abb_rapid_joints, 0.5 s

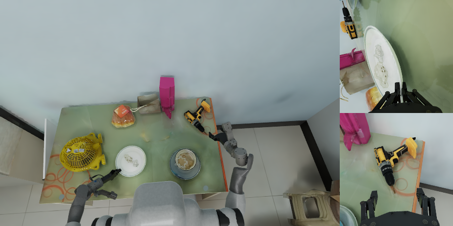R joints -6 17 22 -116 -9 54 49, 470 -325 213, 79 24 -56, 29 -96 1, 72. L joints 36 45 -11 -92 76 -49 12, 307 297 38, 54 -67 -51, -33 39 -86, 3. Camera 39 -24 1318, 46 -2 -89, -6 -100 -1
T_ROB_R: MoveAbsJ [-5.5,17.4,22.4,-116.2,-8.6,54.1,48.5], vmax, fine, tool0;
T_ROB_R: g_MoveTo 72.4;
T_ROB_L: MoveAbsJ [36.2,44.7,-10.9,-91.5,76.3,-48.6,11.9], vmax, fine, tool0;
T_ROB_L: g_MoveTo 3.0;

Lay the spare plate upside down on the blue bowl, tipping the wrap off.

T_ROB_L: MoveAbsJ [43.6,46.1,-14.1,-104.4,29.0,-38.1,-25.0], vmax, fine, tool0;
T_ROB_L: g_MoveTo 0.0;
